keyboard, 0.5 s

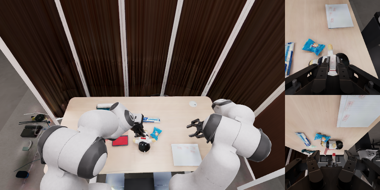R 370 962 529, -82 57 -4, 5 0 -100, 60. L 37 965 504, 55 83 -10, -14 -2 -99, 14. Camera 1128, 2 74 67, 100 -3 0

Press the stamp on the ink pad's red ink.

R> x1 L> d9 r1 q1 x14
